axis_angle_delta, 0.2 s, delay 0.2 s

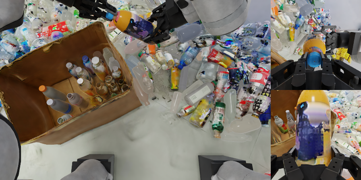R 551 73 445, 2 75 -67, 100 -3 -1, 68. L 555 199 529, -8 -83 -56, -1 -56 83, 26. Camera 172 104 938, 29 2 -96, 1 -100 -1

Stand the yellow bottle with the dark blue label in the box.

right position: 0.2 0.0 0.0; rotation: 0.41 -0.85 0.33 0.2; gripper: 8.5
left position: 0.1 0.0 0.0; rotation: -0.15 0.72 -0.68 0.7; gripper: 0.0
